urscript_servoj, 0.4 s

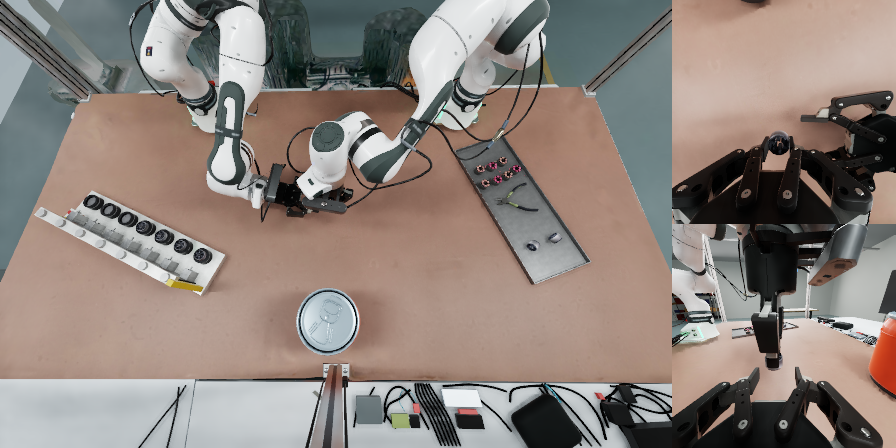R joints 89 49 -57 -132 143 91 -138, 453 -49 137, 15 96 -23, 99 -15 0, 61. L joints -39 37 -14 -89 7 123 -43, 451 -5 144, -3 -2 -100, -18 -98 2, 36. Camera 818 25 943, -33 -2 -94, 0 100 -2
servoj([1.5589, 0.8629, -1.0031, -2.3017, 2.4882, 1.5851, -2.4088]) # right
rq_move(78) # right
servoj([-0.6728, 0.6419, -0.2473, -1.5488, 0.1282, 2.1479, -0.7484]) # left
rq_move(152) # left

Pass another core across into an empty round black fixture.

servoj([1.5641, 0.8621, -0.9701, -2.2257, 2.5184, 1.6728, -2.3854]) # right
rq_move(80) # right
servoj([-0.6916, 0.6800, -0.2344, -1.4972, 0.1685, 2.1343, -0.7988]) # left
rq_move(254) # left
